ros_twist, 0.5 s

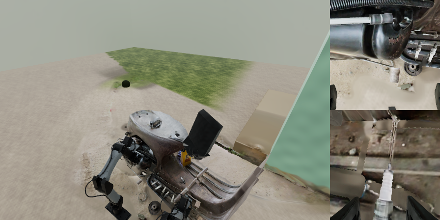R 301 -185 24, 62 11 -77, 0 -99 -14, 47. L 273 273 310, 48 -1 -88, -1 -100 1, 98. Camera -298 -414 1273, 71 48 -51, 56 -83 0

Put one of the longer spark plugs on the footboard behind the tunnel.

right_twist: {linear: {x: -0.001, y: 0.000, z: 0.000}, angular: {x: 0.00, y: 0.00, z: 0.00}}
right_gripper: {position: 0.047}
left_twist: {linear: {x: 0.000, y: 0.000, z: 0.000}, angular: {x: 0.00, y: 0.00, z: 0.00}}
left_gripper: {position: 0.098}
